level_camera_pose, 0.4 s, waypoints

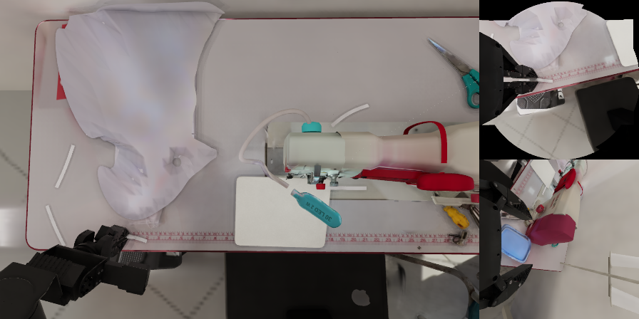R 635 646 -43, -31 59 74, 93 2 37, 108. L -286 832 -108, 8 99 13, -23 15 -96, 9. Camera 850, -3 100 7, 100 3 0
R659662239469559574593502537108 L429708223508599513477515404009

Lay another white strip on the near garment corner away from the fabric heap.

L428696221508599513477515404000
